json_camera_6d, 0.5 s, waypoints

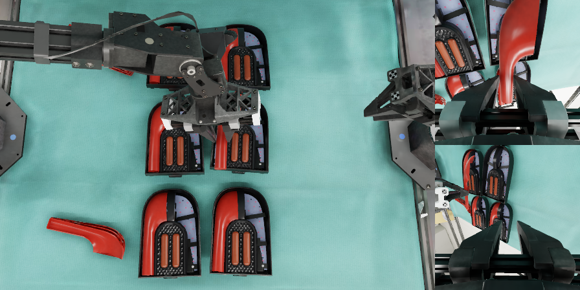R 246 -51 600, -62 19 76, 78 17 60, 20. L 5 -17 668, 19 47 86, 98 -4 -20, 19. Camera 791, 1 -23 -97
{"right": {"position": [0.246, -0.051, 0.600], "rotation": [0.017, -0.967, 0.256, 0.783, 0.172, 0.598], "gripper": 0.020}, "left": {"position": [0.005, -0.017, 0.668], "rotation": [0.058, -0.884, 0.463, 0.980, -0.039, -0.197], "gripper": 0.019}}

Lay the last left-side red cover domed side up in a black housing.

{"right": {"position": [0.246, -0.051, 0.607], "rotation": [0.027, -0.967, 0.254, 0.805, 0.172, 0.568], "gripper": 0.020}, "left": {"position": [0.011, -0.011, 0.718], "rotation": [0.015, -0.883, 0.469, 0.998, 0.042, 0.047], "gripper": 0.000}}
